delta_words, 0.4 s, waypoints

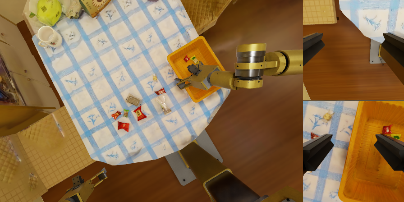R 144 784 160, -27 93 25, 71 2 70, 70. L -250 771 -289, 2 100 2, 88 -3 47, 91. Camera 908, 0 100 5, 100 0 0

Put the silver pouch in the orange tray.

R left 54 down 50 near 147 tipaway 6 tipleft 4 open 1 L right 0 tipaway 0
